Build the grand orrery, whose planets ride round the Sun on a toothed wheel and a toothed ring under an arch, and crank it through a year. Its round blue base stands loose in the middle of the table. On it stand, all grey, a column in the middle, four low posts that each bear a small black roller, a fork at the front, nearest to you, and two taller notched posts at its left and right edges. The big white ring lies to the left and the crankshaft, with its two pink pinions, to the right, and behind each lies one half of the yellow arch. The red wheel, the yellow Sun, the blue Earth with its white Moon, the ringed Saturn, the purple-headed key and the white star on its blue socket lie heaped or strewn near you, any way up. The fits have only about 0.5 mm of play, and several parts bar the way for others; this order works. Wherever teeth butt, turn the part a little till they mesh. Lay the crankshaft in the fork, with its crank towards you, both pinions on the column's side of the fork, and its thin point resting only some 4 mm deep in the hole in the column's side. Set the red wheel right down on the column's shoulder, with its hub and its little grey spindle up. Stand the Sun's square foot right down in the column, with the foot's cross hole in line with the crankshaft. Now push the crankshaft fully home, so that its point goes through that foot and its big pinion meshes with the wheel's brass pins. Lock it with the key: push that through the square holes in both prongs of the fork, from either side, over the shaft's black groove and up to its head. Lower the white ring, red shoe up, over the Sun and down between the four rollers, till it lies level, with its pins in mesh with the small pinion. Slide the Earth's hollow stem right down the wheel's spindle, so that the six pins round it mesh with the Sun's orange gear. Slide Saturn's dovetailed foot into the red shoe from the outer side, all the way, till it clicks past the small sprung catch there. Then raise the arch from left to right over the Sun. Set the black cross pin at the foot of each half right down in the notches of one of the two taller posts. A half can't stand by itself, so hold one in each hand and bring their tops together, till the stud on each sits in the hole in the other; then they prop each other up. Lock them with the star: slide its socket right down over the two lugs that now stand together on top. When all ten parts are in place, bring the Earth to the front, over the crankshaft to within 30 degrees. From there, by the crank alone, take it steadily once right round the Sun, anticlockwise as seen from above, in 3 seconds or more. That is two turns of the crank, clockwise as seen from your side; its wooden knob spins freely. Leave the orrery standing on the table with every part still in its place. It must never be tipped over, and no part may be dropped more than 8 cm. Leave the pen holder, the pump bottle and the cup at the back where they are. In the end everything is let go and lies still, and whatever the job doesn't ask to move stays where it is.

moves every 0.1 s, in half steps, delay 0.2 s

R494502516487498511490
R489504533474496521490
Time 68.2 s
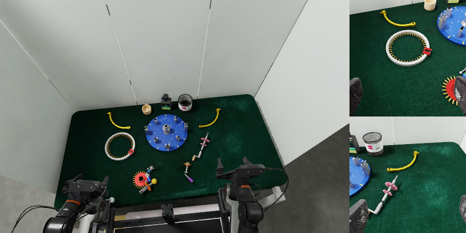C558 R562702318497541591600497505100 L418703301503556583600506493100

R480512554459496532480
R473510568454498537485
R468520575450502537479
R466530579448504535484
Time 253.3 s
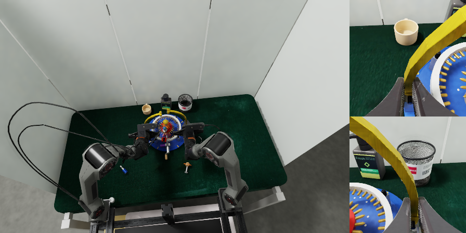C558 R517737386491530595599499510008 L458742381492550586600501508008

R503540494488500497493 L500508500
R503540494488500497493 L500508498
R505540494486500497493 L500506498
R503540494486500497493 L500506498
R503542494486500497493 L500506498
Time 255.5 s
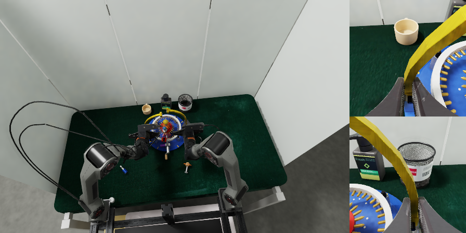C558 R517737386491529595599498510008 L458742381492550586600502508008

R508482501
R510480499495500508493
R514484497491500509493
R515490495493500507493
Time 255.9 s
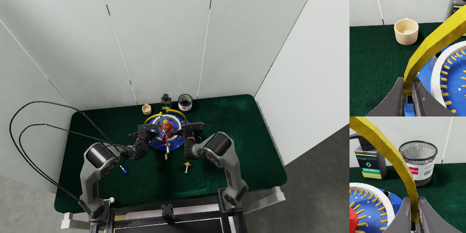C558 R516737386490531595599499511008 L458742381492550586600502508008

R513496495
R511498495
R510496497
R510496497
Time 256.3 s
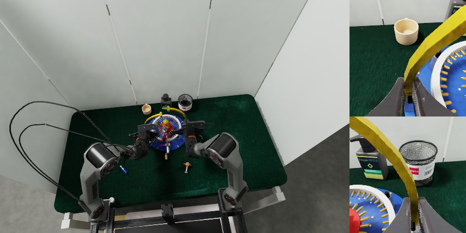C558 R516735386488534593599503511008 L458742381492550586600502508008

R510496497
R510496499
R506496501
hold
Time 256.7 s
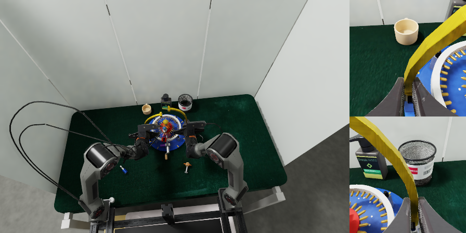C558 R517735386489534593599503511008 L458742381492550586600502508008

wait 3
R500510500
R500518498
R500524500
R502524500
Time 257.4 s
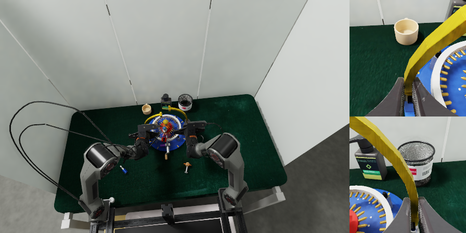C558 R518735385488534593599504511008 L458742381492550586600502508008

R502518500
R504514502
R504514502500500496493
R504516500
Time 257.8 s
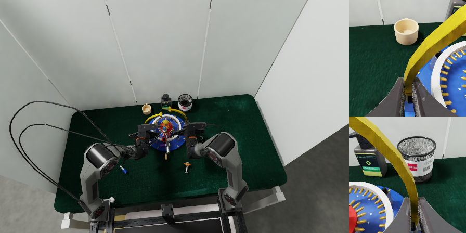C558 R517738385488534593599504511008 L458742381492550586600502508008

R502518498503500494493
R498520496505500494493
R498520496507500495493
R498520496507498495493
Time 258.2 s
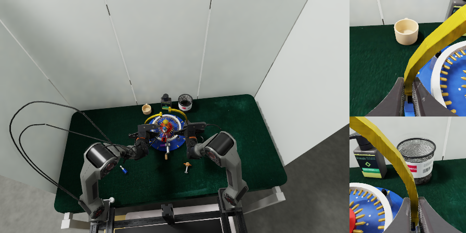C558 R518738386488532594599504511008 L458742381492550586600502508008

R496518496505498494493
R492518497505498494493
R492522499501498492493
R494526499499500492493
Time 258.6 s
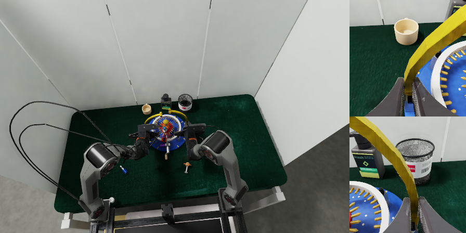C558 R518739386489529595599501511008 L458742381492550586600502508008

R494524501497500494493
R494524501496500496493
R494524499496500496493
R494522499496500496493
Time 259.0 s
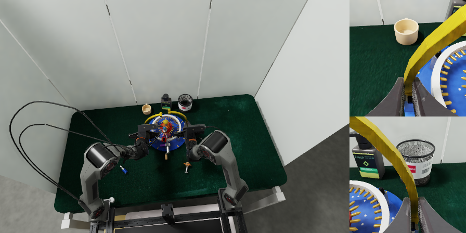C558 R518740386489527596599500511008 L458742381492550586600502508008

R494522501494500495493
R494522501494500495493
R494520499494498497493
R494520499
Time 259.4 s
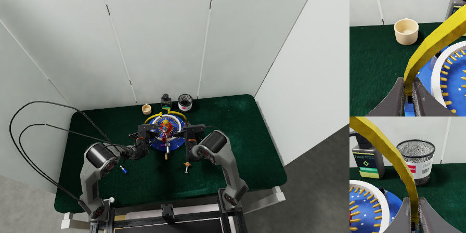C558 R518740386489527596599499511008 L458742381492550586600502508008

R494520499
R496518500
R496518500
R494518499
R494518499
R496520500
R494518499
R494518499
R498512502496500500493
R500506502
R502502500498500502493
R502498500498500504493
R504494500
R504492500499500506493
R504496500
R504500500500500504493
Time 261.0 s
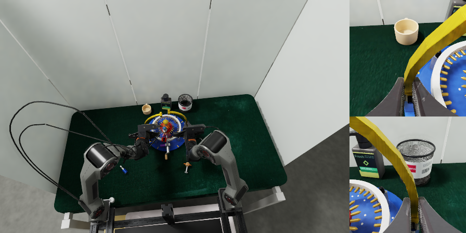C558 R518740386489528596599499511008 L458742381492550586600502508008

R500504500498498502493
R498506498
R496510498498498498493
R496512500
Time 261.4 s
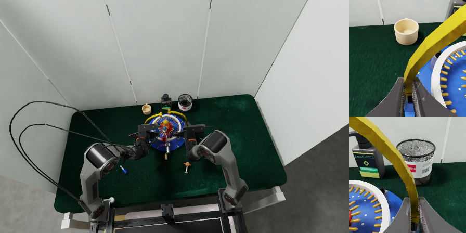C558 R518740386489528596599500511008 L458742381492550586600502508008

R494516499496498496493
R494520499497498494493
R494520499496498496493
R494518499496498496493
R494520499494498497493
R494520499494498497493
R494518499494498497493
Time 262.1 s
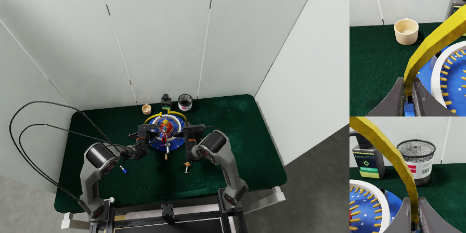C558 R518740386489527596599499511008 L458742381492550586600502508008

R494518499494498497493
R494520499494498497493
R494518499494498497493
R494518499494498497493
R494518499494498497493
R494518499494498497493
R494518499494498497493
R494518499494498497493
R498514502496498500493
R500508502
R502502500498500502493
R502498500
R504494500498500504493
R504490500499500506493
R504496500497500506493
R504500500
R500504500498498502493
R498506498
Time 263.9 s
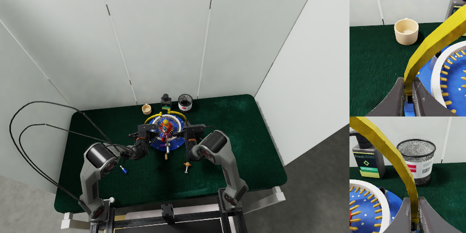C558 R518740386489527595599500512008 L458742381492550586600502508008

R498510498498498500493
R496512500496498498493
R494516499
R494520499497498494493
R494520499496498496493
R494520499496498496493
R494518499494498495493
R494520499494498497493
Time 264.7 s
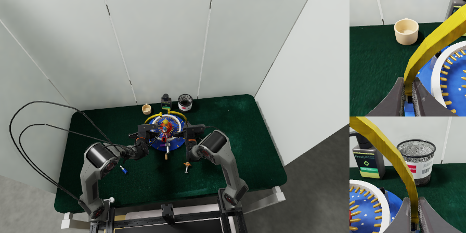C558 R518740386489527596599499512008 L458742381492550586600502508008

R494520499494498497493
R494518499494498497493
R494518499494498497493
R494520499494498497493
R494520499494498497493
R496518500494498497493
R494518499494498497493
R494520499494498497493
R494520499494498497493
R498512502
R500506502496500502493
R502502500
R504498500498498504493
R504494500
R504490500497500506493
R504496500
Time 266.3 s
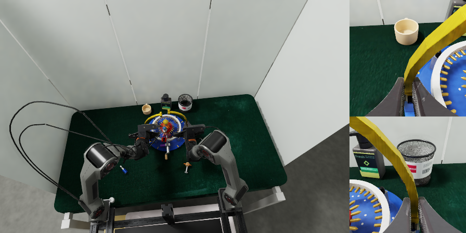C558 R518740386489527596599499512008 L458742381492550586600502508008

R504500500
R502502500500500502493
R498506498498498500493
R496508498
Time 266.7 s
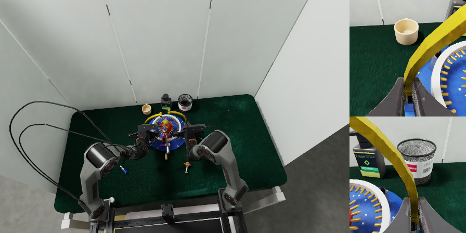C558 R518740386488528595599500512008 L458742381492550586600502508008

R496512500498498498493
R496516500496498496493
R494520499497498494493
R494520499496498496493
R494518499
R494518499496498496493
R494518499494498495493
R494518499494498495493
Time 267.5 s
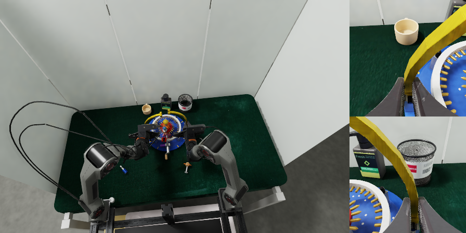C558 R518740386488527596599500512008 L458742381492550586600502508008

R494518499494498495493
R494518499494498495493
R494518499494498497493
R494518499494498497493
R496518500494498497493
R494518499494498497493
R494518499494498497493
R496518500494498497493
R494516499
R492514499
R492510497496498500493
R490508497
R490510497
R492510497
R494514499
R496516502
R498518502494500497493
R498520502494498495493
R498520502494498497493
R498518502494498497493
R498520502494498497493
R498518502494498497493
R498518502494498497493
R498520502494498497493
R498520502494498497493
R498520502494498497493
R498518502494498497493
R498518502494498497493
R498520502494498497493
R498520502494498497493
R498518502494498497493
R498516502
R500514500
R502512500
R504510500496498500493
R506508501
R506506501
R508506501
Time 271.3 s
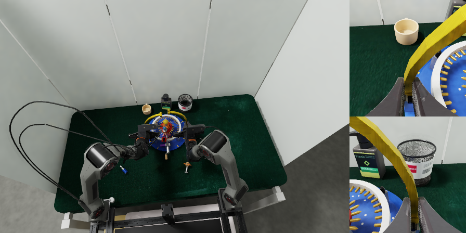C558 R518740386488527596599499512008 L458742381492550586600502508008

R508506499
R508508501
R508512501
R506514501494500497493
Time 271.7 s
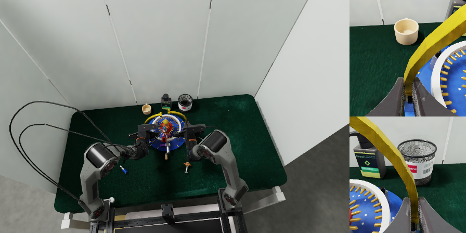C558 R518740386488527596599499513008 L458742381492549586600502508008

R502516498494500497493
R500518498494500497493
R500520500494500495493
R500520500494500495493
R500518500494500495493
R500518500494500495493
R500518500494500495493
R500518500494500495493
R500518500494500495493
R500518500494500495493
R500518500494500497493
R500518500494500497493
R500520500494500497493
R500518500494500497493
R500518500494500497493
R500520500494500495493
R502510500498500498493
R504500502500500502493
R504500502500500502514
R504502502
R504502502
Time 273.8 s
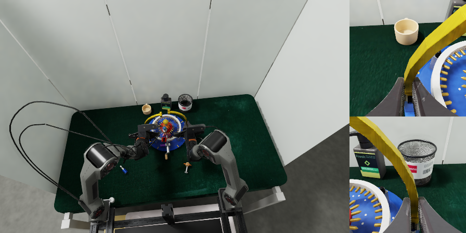C558 R518740386488527596599499513009 L458742381492549586600502508008

R504498502502500500492
R506494503502502500491
R506494503502502500494
R506494503
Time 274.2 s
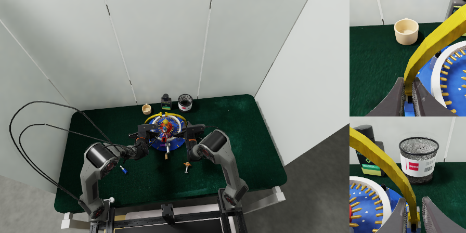C558 R517741386487528595599499514015 L458742381492549586600502508008

R504496502
R504496500
R502496500
R502496500
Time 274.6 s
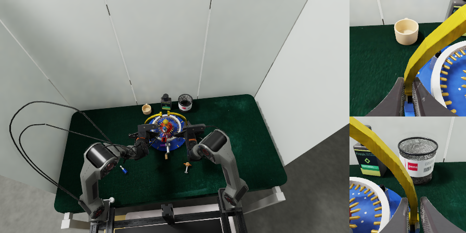C558 R518741386487528595599499514012 L458742381492549586600502508008

R502496500
hold
hold
R500500502494500499500
R500502504488500499500
